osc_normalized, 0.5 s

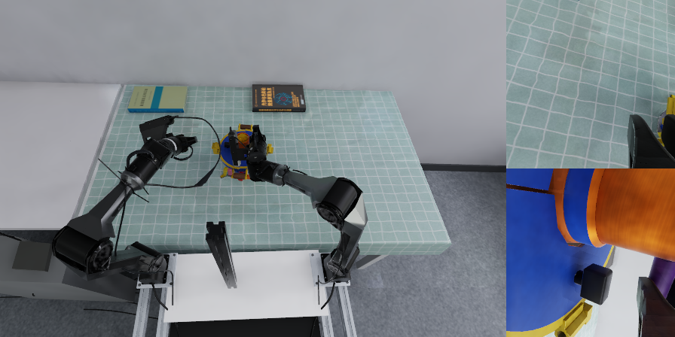R 403 -40 208, 89 -3 -45, 45 11 89, 13. L 341 217 255, 69 -3 -73, 17 -96 21, 17. Camera -194 -8 968, 52 -2 -85, -1 -100 2

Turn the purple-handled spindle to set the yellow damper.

[0.009, 0.011, 0.024, -0.083, 0.340, 0.008, 1.00, 0.000, 0.000, 0.000, 0.000, 0.000, 0.000, 0.67]
